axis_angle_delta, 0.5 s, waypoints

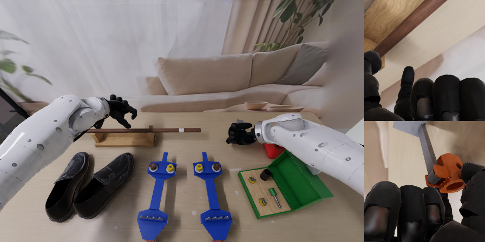R 599 -263 52, 26 -23 -94, -47 -88 9, 29, tips -13 -129 202, 6 -168 204, -4 -124 120, -5 -129 104, 21 -117 96. L 628 228 138, -8 -32 -94, 100 -7 -6, 42, tips -25 133 205, -1 177 197, -4 128 108, 4 136 94, 15 128 80. Camera 161 -10 622, 70 1 -72, 0 -100 -1

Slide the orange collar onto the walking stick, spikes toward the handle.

right position: -5.2 8.6 7.3; rotation: 0.05 -0.45 0.89 24.8; gripper: 0.0; thumb: 0.0 0.0 0.0
left position: -1.5 -5.0 14.4; rotation: 0.21 -0.09 -0.97 23.6; gripper: 4.5; thumb: 0.0 0.0 0.0; index: 0.0 0.0 0.0
